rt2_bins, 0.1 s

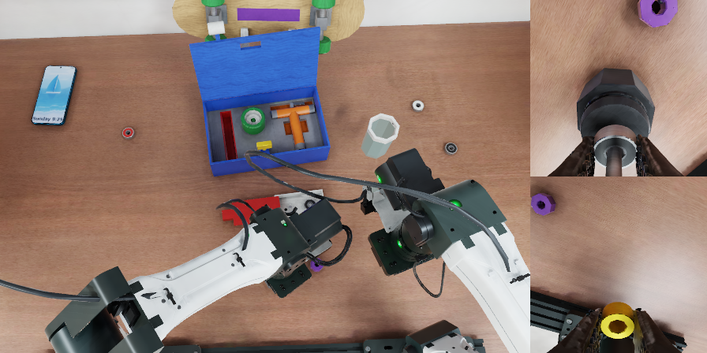R 165 -187 165, 2 1 -100, 34 -94 0, 18. L 160 1 74, 1 -1 -100, -84 -55 0, 25. Camera 23 20 891, 37 0 -93, -3 -100 -1

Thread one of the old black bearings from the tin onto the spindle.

0 128 128 128 128 128 128 255 128 128 127 128 128 128 255
